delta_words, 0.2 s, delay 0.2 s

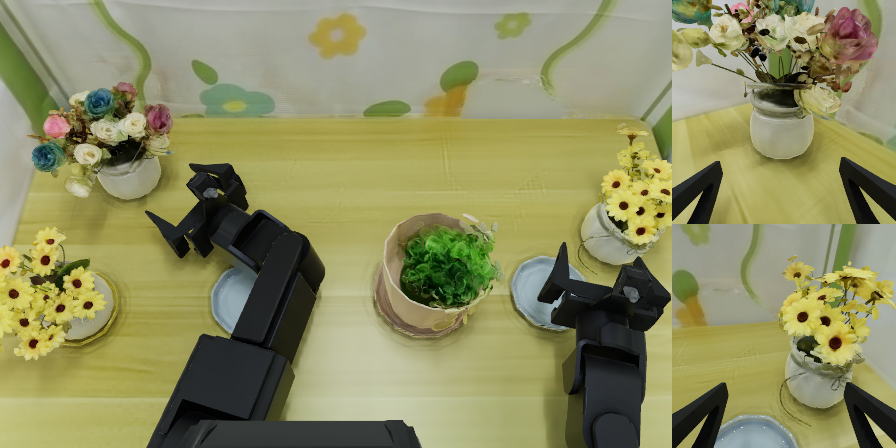R 339 661 301, 24 14 96, 97 -4 -24, 89. L -233 699 423, -82 8 57, 57 -3 82, 91. Camera 757, 0 88 47, 100 0 0

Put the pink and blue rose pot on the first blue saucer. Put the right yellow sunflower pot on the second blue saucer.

R right 24 down 18 near 7 tipaway 4 cw 4 open 11 L left 6 up 1 away 13 tipaway 1 ccw 2 tipleft 3 open 9
